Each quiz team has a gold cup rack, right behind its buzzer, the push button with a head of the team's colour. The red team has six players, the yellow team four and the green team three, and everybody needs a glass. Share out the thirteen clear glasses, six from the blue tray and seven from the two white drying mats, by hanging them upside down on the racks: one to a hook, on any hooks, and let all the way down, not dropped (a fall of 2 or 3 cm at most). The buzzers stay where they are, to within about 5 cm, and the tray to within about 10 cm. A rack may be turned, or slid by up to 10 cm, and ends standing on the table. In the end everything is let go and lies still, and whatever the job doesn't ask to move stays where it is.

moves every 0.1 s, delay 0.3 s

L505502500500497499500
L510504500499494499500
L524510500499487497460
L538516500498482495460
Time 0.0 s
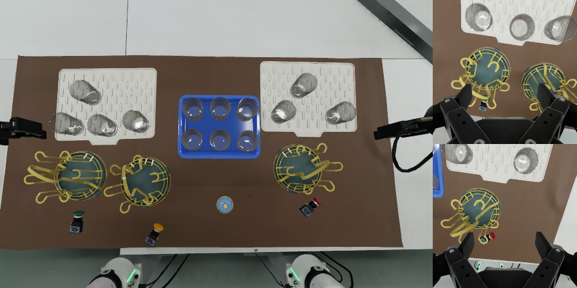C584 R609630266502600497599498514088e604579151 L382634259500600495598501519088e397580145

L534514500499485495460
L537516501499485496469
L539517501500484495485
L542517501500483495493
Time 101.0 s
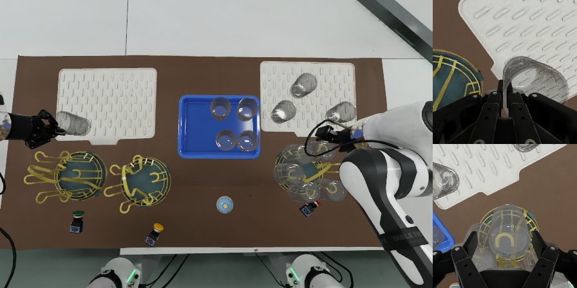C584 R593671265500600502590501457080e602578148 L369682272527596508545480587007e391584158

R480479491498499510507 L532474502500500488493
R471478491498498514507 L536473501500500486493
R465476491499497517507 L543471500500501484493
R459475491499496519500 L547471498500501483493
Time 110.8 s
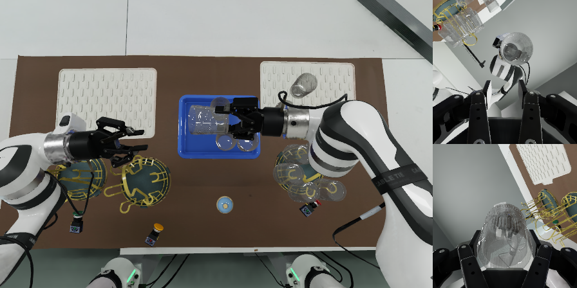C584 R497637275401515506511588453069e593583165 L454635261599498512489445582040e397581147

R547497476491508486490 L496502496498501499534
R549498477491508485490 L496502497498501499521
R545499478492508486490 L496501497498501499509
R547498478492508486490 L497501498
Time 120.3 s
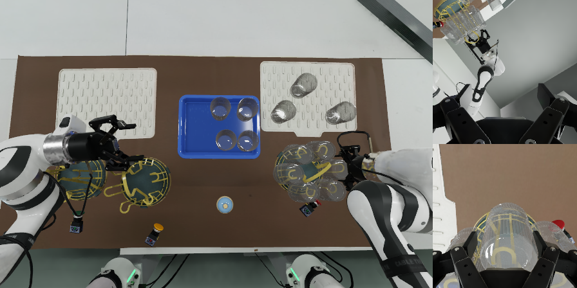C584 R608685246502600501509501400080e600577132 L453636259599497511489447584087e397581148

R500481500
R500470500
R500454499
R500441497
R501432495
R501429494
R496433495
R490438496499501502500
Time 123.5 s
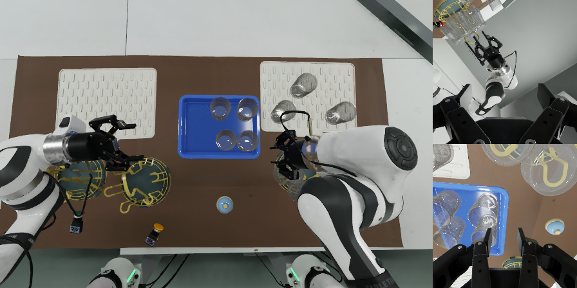C584 R543666254471596503508506400040e596577140 L453636259599497511489447584087e397581148

R449512511499500511500
R456510509498500509500
R455511510498500509500
R454511511498500510500
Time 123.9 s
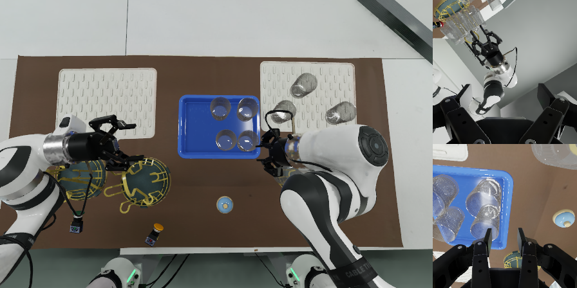C584 R533670256466594504507507401040e595578145 L453636259599497511489447584087e397581148

R453511511499500511500
R460509510499500509500
R464507509499500509500
R468504509499500509500
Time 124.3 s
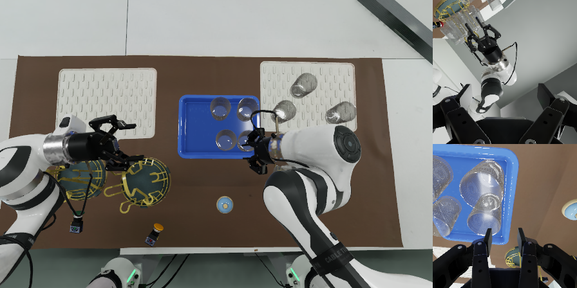C584 R522676257462592503507507400040e594579151 L453636259599497511489447584087e397581148

R470502508499500508500
R472501507499499508500
R474500507499499507500
R477499507499499507500
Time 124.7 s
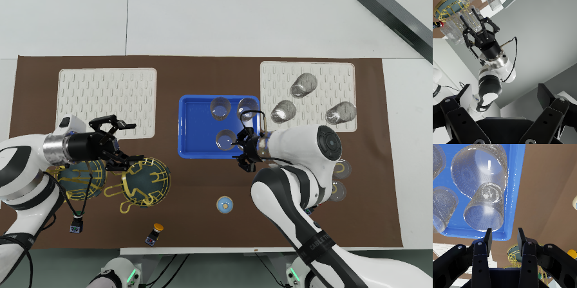C584 R515680258458591504506507400040e593580156 L453636259599497511489447584087e397581148

R478498507499499507500
R479498506499499507500
R479498506500499507500
R480497506500499507500
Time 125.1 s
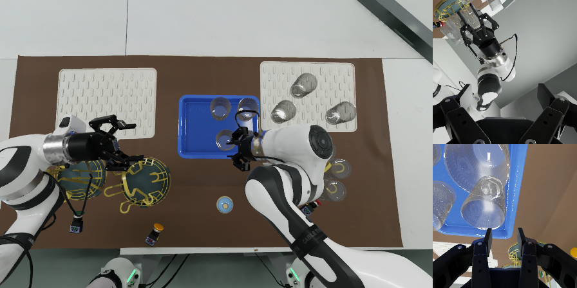C584 R511682259456590503506507400040e592581158 L453636259599497511489447584087e397581148

R482496505500498506500
R485495505500498506500
R487494505500498506500
R488494505500498505500
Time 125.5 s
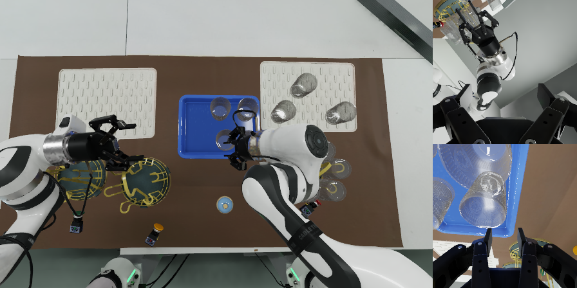C584 R508683259454589503505506400040e592582160 L453636259599497511489447584087e397581148

R488494505500498505500
R488494505500498505500
R490495504500498504500
R493498502500499503500
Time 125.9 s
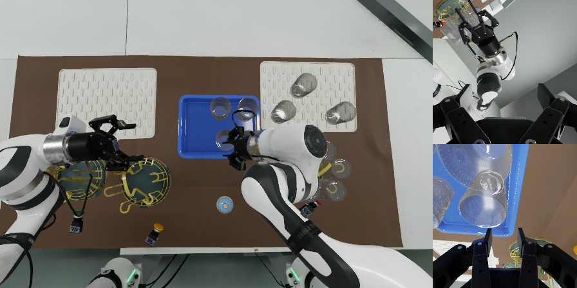C584 R507683259454589503505506400040e591582161 L453636259599497511489447584087e397581148

R496499500
hold
hold
hold
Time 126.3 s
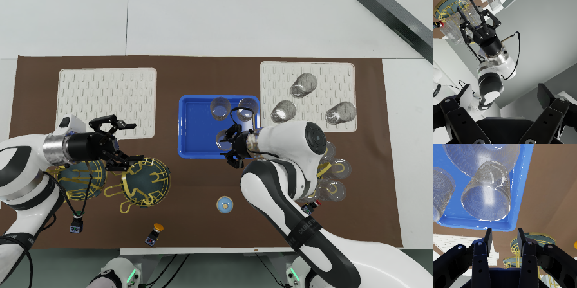C584 R505682261450587503506507400040e591583162 L453636259599497511489447584087e397581148

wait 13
R502500499500500497500
R503501499500500495500
R505503499500500488500
R508505499501501482500
R508505500501502479500
R508505501501502478500
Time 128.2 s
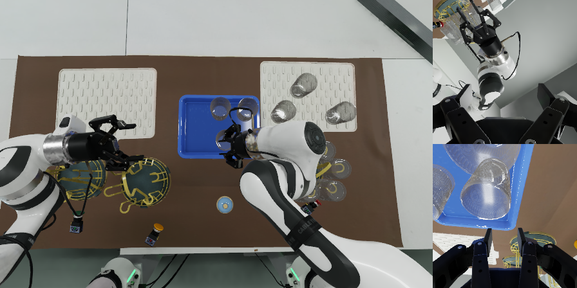C584 R504682260451587503507507400040e591583162 L453636259599497511489447584087e397581148

R510506503501502477500
R511507506501502476500
R510508508501502477500
R507510511501502479500
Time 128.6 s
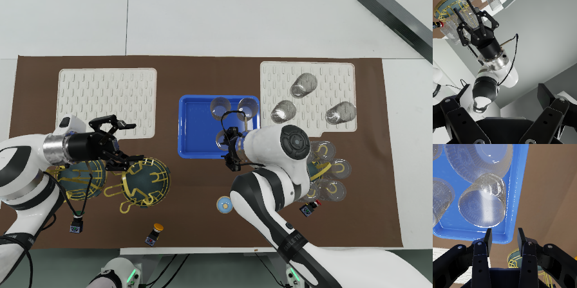C584 R506683259466594504508507401040e590583161 L453636259599497511489447584087e397581148

R504511513501502483500
R503512514501502487500
R502516514501502491500
R502520514501501494500
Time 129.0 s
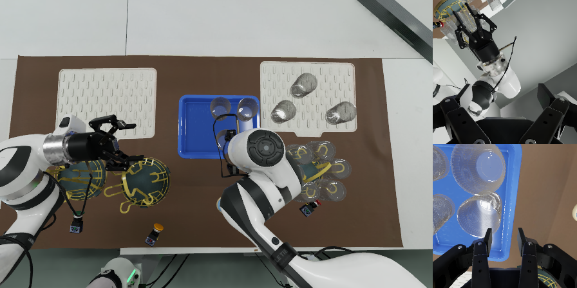C584 R510683257490599506509507401040e588583162 L453636259599497511489447584087e397581148

R502527513501501495500
R501533513501501496500
R500536513501502497500
R499537513502502498500
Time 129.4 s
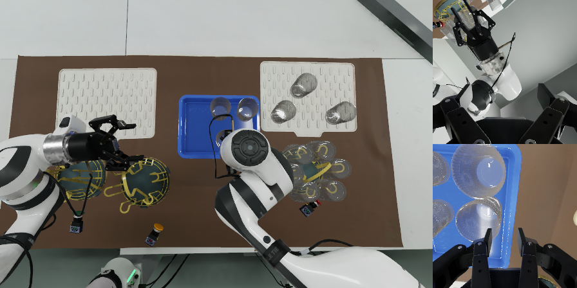C584 R510686257497600506509506401040e586585165 L453636259599497511489447584087e397581148

R499532512503501498500
R500526510503501498500
R501518509503501498500
R501512508503501497500
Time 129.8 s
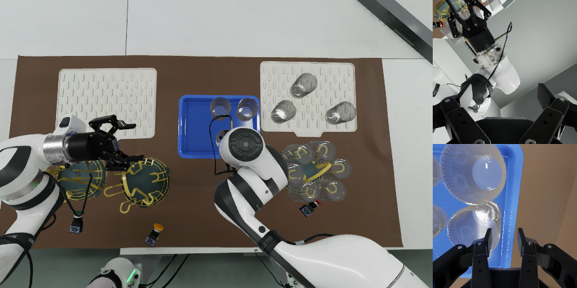C584 R510693258498600505509505401040e585587168 L453636259599497511489447584087e397581148

R501509508503501497500
R501509508503501497500
R502509508503501498500
R502509509503501498500
